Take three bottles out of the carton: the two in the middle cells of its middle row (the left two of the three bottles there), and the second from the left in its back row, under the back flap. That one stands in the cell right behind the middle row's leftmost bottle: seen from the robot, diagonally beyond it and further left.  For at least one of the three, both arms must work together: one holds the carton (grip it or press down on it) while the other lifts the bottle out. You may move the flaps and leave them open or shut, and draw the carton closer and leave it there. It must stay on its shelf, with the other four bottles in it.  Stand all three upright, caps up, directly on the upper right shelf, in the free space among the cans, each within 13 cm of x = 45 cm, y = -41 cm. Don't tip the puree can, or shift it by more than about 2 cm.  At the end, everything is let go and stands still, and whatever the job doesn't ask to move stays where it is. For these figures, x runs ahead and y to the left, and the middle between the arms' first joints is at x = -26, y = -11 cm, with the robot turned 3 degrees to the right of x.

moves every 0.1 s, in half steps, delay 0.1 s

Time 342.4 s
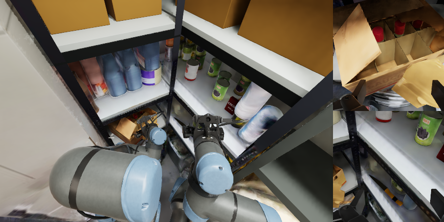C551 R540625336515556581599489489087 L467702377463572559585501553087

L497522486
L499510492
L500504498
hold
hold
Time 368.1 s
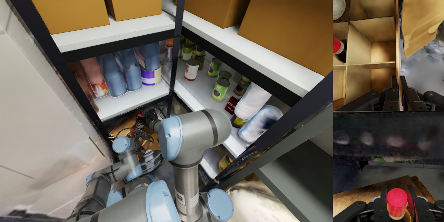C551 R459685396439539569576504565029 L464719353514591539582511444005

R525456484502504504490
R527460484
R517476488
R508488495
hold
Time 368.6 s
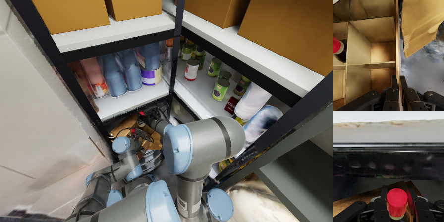C551 R464677393440537571578505563029 L464719353514591539582511444005

hold
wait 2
R508494495500502500490 L500500500500500498521
R513490491 L500500500500500498521
R521488486500504498490 L500500500500500498521
R521488488500504498490 L500502498498500500510
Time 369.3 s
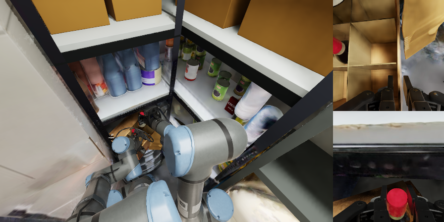C551 R466676391441537571578505562029 L464719354515591539582511444026

R519490488 L500490498
R515490493498504500490 L502478498
R513492493 L502468500
R510494495 L502476500
R513492493500502498490 L502476498
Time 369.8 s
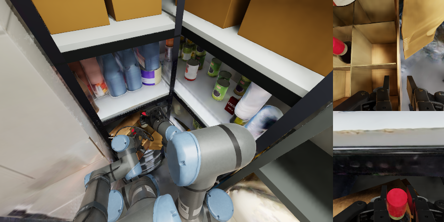C551 R469674390443538573580505560029 L464715353515591539582511444026

R515490491 L501474494498498500500
R521486488498504498490 L503466494
R513492493 L502476496
R525474492498508498490 L509452487496496498500
R541458490498512498490 L514424477492492497500
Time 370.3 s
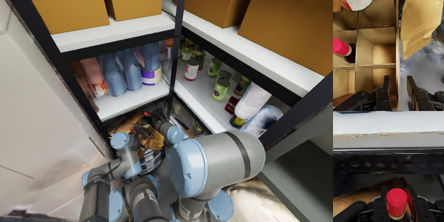C551 R472672388445540573581505558029 L465709352514592538583510445026

R557438485496518496490 L521390466490488497500
R559438483496522496490 L523386462490488497500
R558438479498528496490 L521388468492488499500
R558442477500530498490 L516392475492488499500
R556444475500532498490 L507398489496482498500
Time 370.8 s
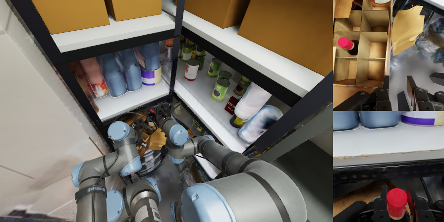C551 R484659384459543580590504544029 L469686345513594532587505452026

R556446475500532498490 L498396502500478496500
R556446473500532498490 L490398519504474496500
R556444473500532500490 L484400527504472498500
R556444473500532500490 L481402532504470498500
R554444475500532498490 L481404532504468498500
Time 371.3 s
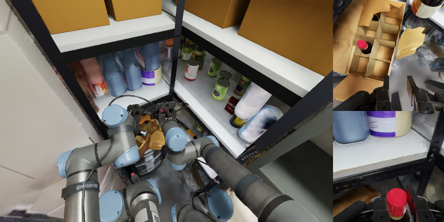C551 R498646378483543588598503518029 L467660349507593536596503471026

R554444475500532498490 L479404532506470497500
R554444475500532498490 L481406532506470497500
R556444473500532498490 L481404532506470497500
R556444473500532498490 L481402534504468496500
R556444473500532498490 L481404534504468496500
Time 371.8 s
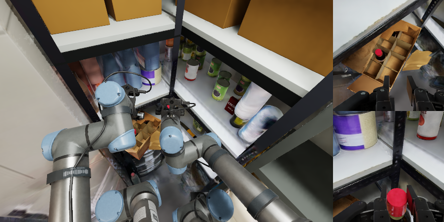C551 R510635373504544590600501495029 L463640355501591541600502493026

R556444473500532500490 L481404532506470497500
R538462481500522500490 L488436521504480498500
R519478490500512500490 L493468511502490500500
R506492497 L498492504
R506492497 L496492504500496500500
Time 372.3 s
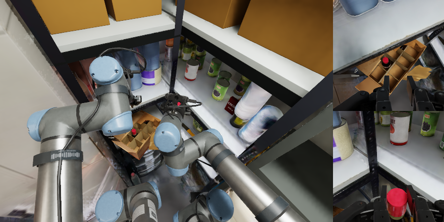C551 R518626369520544587597500477029 L460624360495590543600501510026

R506494497500502500490 L498492504
R506494497 L498494502
R506496497500504500490 L498494502
R504496498 L498494502500498498500
R504496498 L498496502
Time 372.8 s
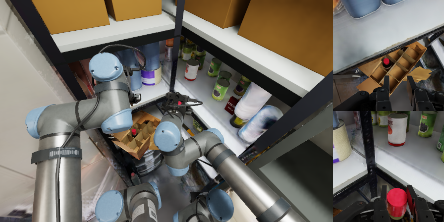C551 R520625368522544587597500476029 L460622361494590543599501511026

R502496498500502500490 L498496502
R504496498 L498496502500498500500
R504496498 L498496502
R504496498500502500490
R504496498 L498496502500498500500
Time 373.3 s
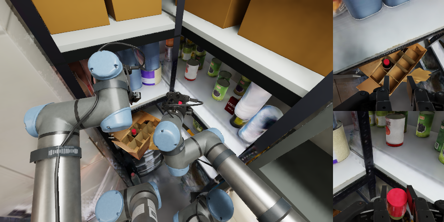C551 R520624368523544587597500475029 L459621362494590544599500513026

R504496500
R504496500500502500490 L498496502
R504496498 L500496502
R504496498 L500496502500498500500
R502498498500502500490 L500498502
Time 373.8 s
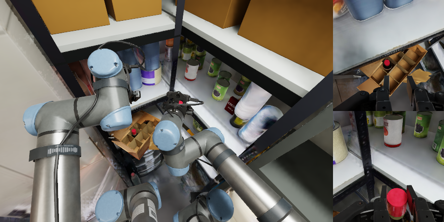C551 R521624368524544586596500473029 L459620362493590544599500514026

hold
hold
hold
hold
R503492516500502500490
R513478563500510500490
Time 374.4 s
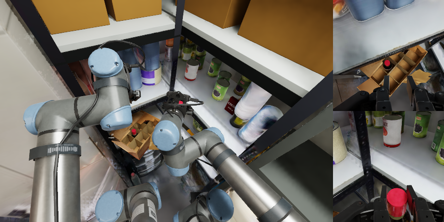C551 R521623368525544586596500472029 L459620362493590544599500515026

R533462630498520500490
R561456695496530500490
R597460737494534503490
R633476758494536503490
R662498751494536503490
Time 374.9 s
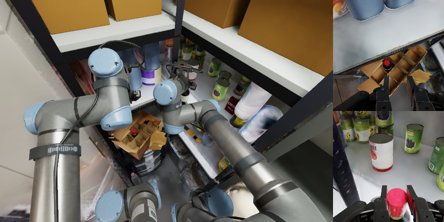C551 R534615404540546579589500455029 L459620362493590544599500515026

R674516722494534503490
R659526673496528502490
R612522609498518502490
R550512548498508500490
R511504511
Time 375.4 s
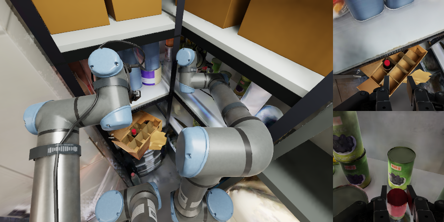C551 R566618445555549568578500437029 L459620362493590544599500515026

hold
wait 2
R500506500
R500510500
R500512500
R500512500
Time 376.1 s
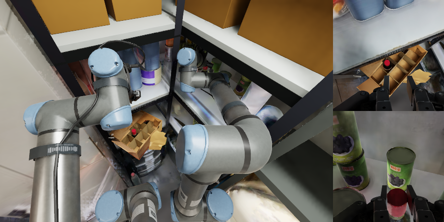C551 R567619445555550567577499437029 L459620362493590544599500515026

R500508500500500500514
R500506500500500500509
R500502500500500500509
R500502500500500500505
hold
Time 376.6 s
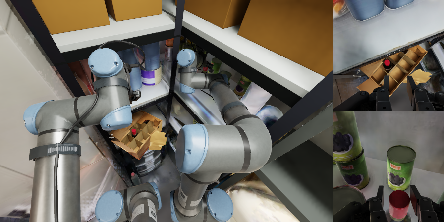C551 R567620445555549567577500437038 L459620362493590544599500515026

hold
R491492489502500500500
R482480477504500498500
R473470468506500495500
R473468466508500495500
R484480479
R493490491
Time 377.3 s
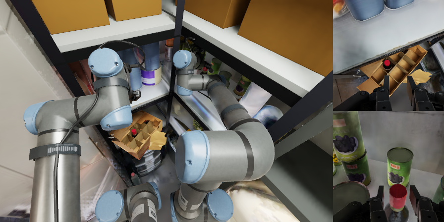C551 R562616440556546569577500437037 L459620362493590544599500515026

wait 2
R491500489500498500500
R463504461498490500500
R425516418496482502500
R393528377494474503500
R376542342494468505500
